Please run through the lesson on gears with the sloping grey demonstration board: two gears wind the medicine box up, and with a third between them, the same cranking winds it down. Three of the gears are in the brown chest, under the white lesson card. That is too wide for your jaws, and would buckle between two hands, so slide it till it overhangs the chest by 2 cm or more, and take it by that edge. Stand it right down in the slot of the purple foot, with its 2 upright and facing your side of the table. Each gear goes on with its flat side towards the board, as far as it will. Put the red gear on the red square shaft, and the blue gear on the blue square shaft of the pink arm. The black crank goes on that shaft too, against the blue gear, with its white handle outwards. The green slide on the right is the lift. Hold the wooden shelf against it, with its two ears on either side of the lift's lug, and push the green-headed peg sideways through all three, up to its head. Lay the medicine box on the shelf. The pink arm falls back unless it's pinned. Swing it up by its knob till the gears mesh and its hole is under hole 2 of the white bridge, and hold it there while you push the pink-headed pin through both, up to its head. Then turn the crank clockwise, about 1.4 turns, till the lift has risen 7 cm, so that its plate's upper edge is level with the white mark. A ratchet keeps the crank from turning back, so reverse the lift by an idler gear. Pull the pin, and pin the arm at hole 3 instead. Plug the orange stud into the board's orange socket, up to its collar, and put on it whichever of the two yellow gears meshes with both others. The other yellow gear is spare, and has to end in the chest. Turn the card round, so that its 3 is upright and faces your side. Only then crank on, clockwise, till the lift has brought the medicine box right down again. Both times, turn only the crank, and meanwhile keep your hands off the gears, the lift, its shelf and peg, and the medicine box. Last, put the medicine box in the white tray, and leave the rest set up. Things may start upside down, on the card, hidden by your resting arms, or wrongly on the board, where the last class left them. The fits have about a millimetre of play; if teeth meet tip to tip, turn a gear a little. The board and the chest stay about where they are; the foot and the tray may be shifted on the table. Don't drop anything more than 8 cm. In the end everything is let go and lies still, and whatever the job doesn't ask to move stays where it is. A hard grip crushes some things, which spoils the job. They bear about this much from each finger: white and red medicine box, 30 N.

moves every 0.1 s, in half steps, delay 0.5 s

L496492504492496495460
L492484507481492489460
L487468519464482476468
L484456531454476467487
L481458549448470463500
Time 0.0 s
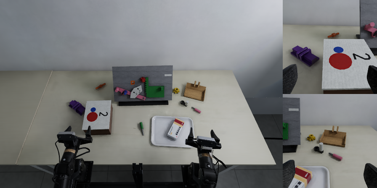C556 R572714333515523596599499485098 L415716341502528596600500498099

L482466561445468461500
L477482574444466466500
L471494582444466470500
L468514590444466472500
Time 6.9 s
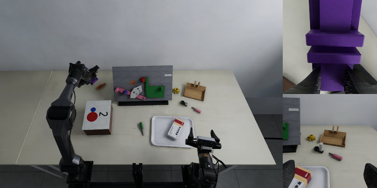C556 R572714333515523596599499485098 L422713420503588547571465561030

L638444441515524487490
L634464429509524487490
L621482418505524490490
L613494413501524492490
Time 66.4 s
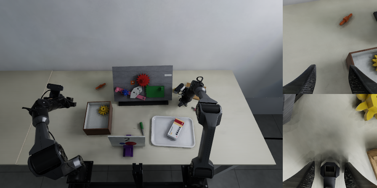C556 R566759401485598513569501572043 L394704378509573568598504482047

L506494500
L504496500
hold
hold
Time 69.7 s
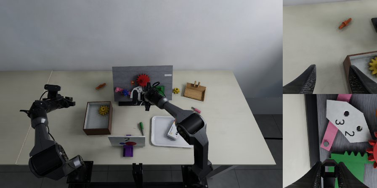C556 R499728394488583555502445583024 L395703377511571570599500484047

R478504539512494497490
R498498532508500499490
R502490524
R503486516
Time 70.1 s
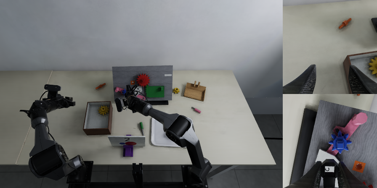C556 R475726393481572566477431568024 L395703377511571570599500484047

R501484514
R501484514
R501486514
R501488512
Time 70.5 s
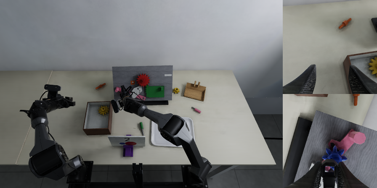C556 R470729396479569569471428563024 L395703377511571570599500484047

R500494506
R500498502
hold
hold
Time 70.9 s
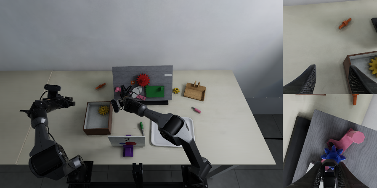C556 R470728397479569570471428563024 L395703377511571570599500484047

R500502502
R498504502498498500490
R498506504
R498508504
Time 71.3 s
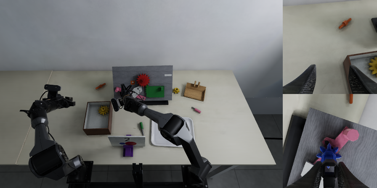C556 R470727398479567571472427562024 L395703377511571570599500484047

R498510504
R498508504
R500506504
R500504504
R500504502
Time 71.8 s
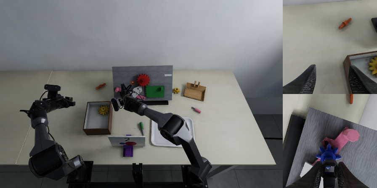C556 R470727399479568571471427562024 L395703377511571570599500484047

hold
hold
hold
hold
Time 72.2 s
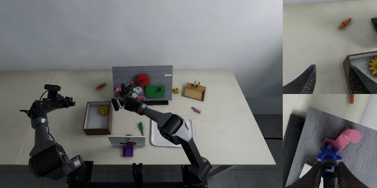C556 R470728400479568571471427562024 L395703377511571570599500484047

R498502496
R498504496498502498490
R498508504500502496490
R501512510500504494490
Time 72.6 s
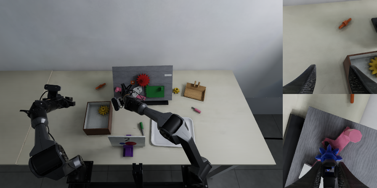C556 R470728400479568571471427562024 L395703377511571570599500484047

R501516514
R501514516
R501510512
R500506506
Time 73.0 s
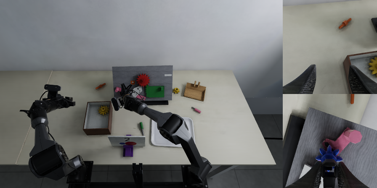C556 R469729400479568570471427562024 L395703377511571570599500484047

hold
hold
hold
hold
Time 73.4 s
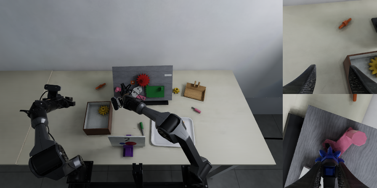C556 R469731403481569570471428563024 L395703377511571570599500484047

R500502502500500500523
R500502502500500500523
R500502502500500500519
hold
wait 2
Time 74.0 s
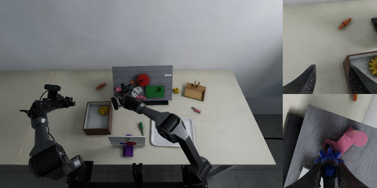C556 R469731403482569570471428563026 L395703377511571570599500484047

hold
R501492490
R503486480
R516468461498500500500
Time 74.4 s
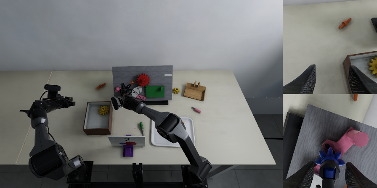C556 R469732403482569570471428563046 L395703377511571570599500484047

R529448448498502500500
R564442462492512501500
R593450478486520501500
R626468498478528501500
R651480512472534502500
R661488518466536504500
R659490518464536506500
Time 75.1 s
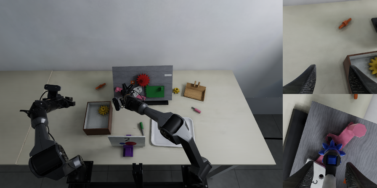C556 R473727399482569570471428563046 L395703377511571570599500484047

R657496516463536510500
R651496518463536514500
R648500521463534522500
R646506523462534527500
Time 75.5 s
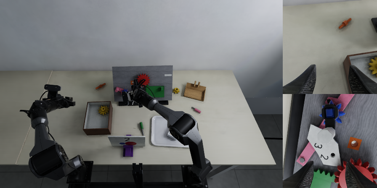C556 R492721400490576564483435574046 L395703377511571570599500484047

R640526525462532535500
R636542525461532541500
R624560530467532550500
R616568533472532556500
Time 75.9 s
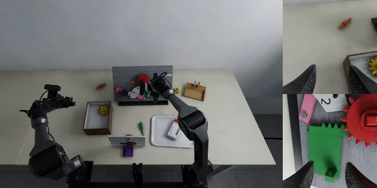C556 R518721405498587549504451587046 L395703377511571570599500484047

R597584540484530563500
R583592545492528567500
R551582539502522558500
R528566534507518546500
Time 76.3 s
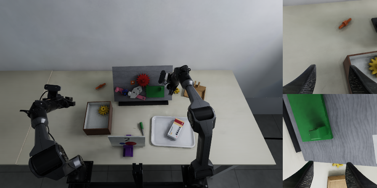C556 R544724411489593534531471591046 L395703377511571570599500484047

R505534520506510526500
R488516507503502514500
R486506499498498506500
R488504495
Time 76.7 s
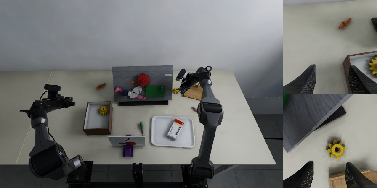C556 R563738418464588530554494584046 L395703377511571570599500484047

R488504495
R490502495
R490502497
R492502497
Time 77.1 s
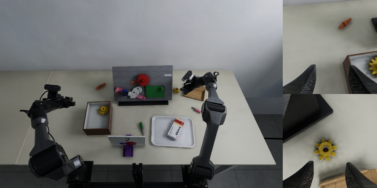C556 R566744422455582536561499579046 L395703377511571570599500484047

R494502496
R496502496
R496502496
R498502498
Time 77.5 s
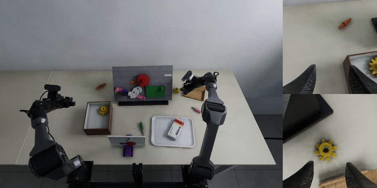C556 R566744422454581536561499579046 L395703377511571570599500484047

hold
hold
hold
hold
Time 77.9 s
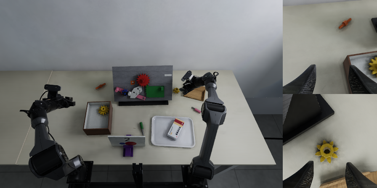C556 R565744422454581536560500580046 L395703377511571570599500484047

R492508503
R482516505500498500500
R469534512
R463546518502498502500
R467548524
R474542526
R485526523
R493512522
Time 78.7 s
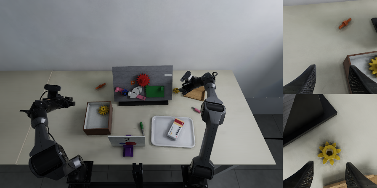C556 R563746422453581534559501580046 L395703377511571570599500484047

R499500518
R503494516
R505492512
R505492512
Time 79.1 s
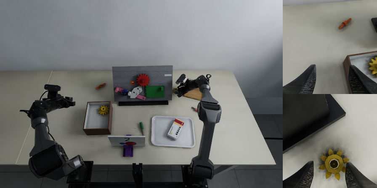C556 R557755423451581532558503581046 L395703377511571570599500484047

R505492512
R503494510
R502496506
hold
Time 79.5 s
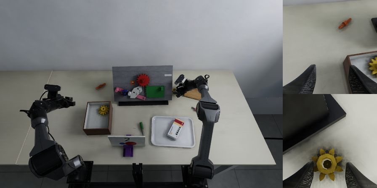C556 R556756424451581532558503581046 L395703377511571570599500484047

hold
hold
R506492496
R511486491
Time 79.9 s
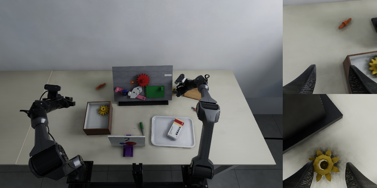C556 R557756425452581534559501581046 L395703377511571570599500484047

R523466482
R530446472
R536440472
R534446472
R523468476
R513486481494498498500
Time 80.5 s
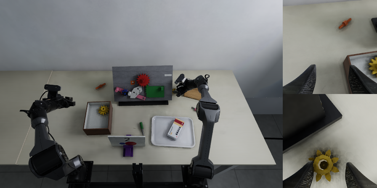C556 R557755425452581534558501581046 L395703377511571570599500484047

R507498484494498498500
R505500486
R505498490
R505498490
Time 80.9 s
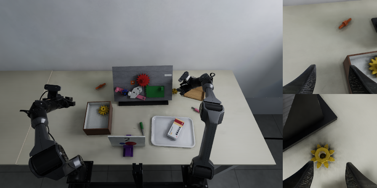C556 R562746423452579537560499580046 L395703377511571570599500484047

R505496492
R504496494
R504498496
hold
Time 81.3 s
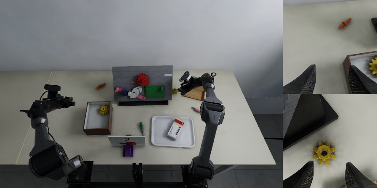C556 R562746422452580535559500581046 L395703377511571570599500484047

hold
hold
hold
R496500498504502504500
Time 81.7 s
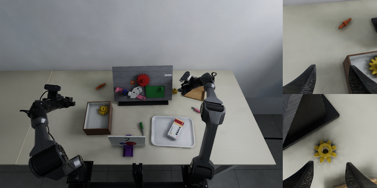C556 R562745422452581534559500581046 L395703377511571570599500484047

R494500494509504509500
R494498494513506513500
R494494498515508515500
R496492504513506509500
R499492508510504505500
R501494510506502502500
R501494508
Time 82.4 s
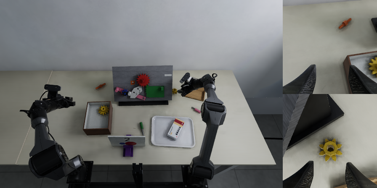C556 R562746419450579534559503581046 L395703377511571570599500484047

R501496508
R501496508
R501496508
R500496506
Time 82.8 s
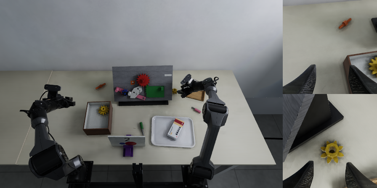C556 R561746418447575539561502579046 L395703377511571570599500484047

R500498504
hold
hold
hold
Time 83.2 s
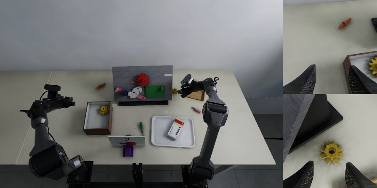C556 R561745419447575540561502579046 L395703377511571570599500484047

R492508507
R483516511
R471534520
R461552523
R459558523
R461556521
R473542514
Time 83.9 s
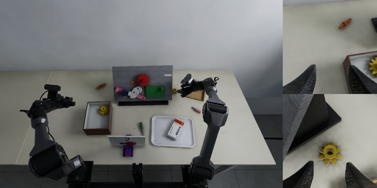C556 R561745419447574541562501579046 L395703377511571570599500484047

R480530507
R488520503
R492514501
R492512499
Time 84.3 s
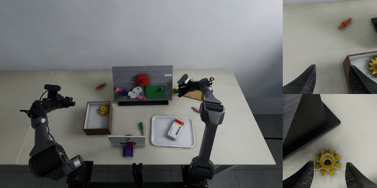C556 R557751424448574542562500578046 L395703377511571570599500484047

R492512499
R492514497
R494512496
R496508498
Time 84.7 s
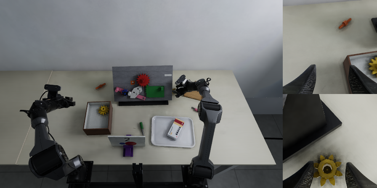C556 R555754425448574542562499578046 L395703377511571570599500484047

R498504498
hold
hold
hold
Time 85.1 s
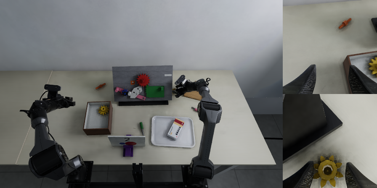C556 R554755425447574541562500579046 L395703377511571570599500484047

R500500500500500500460
R500500500500500500460
R500500500500500500468
R500500500500500500475
R500500500500500500475
